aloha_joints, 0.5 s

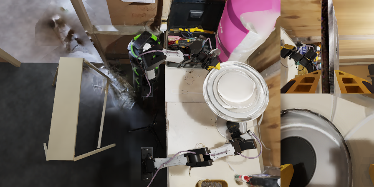R joints 13 154 131 -28 -19 -10, 625 -85 30, 52 45 -73, 53 -83 -14, 93. L joints 20 84 45 45 60 -96, 405 278 299, 77 -63 5, -4 3 100, 13. Camera -45 -164 1326, 0 27 -96, 100 1 0
[0.352, 1.469, 0.788, 0.787, 1.039, -1.668, 0.14, 0.220, 2.681, 2.287, -0.489, -0.330, -0.179, 0.99]

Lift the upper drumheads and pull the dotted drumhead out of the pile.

[0.354, 1.485, 0.788, 0.787, 1.026, -1.670, 0.00, 0.222, 2.683, 2.275, -0.470, -0.321, -0.155, 1.00]
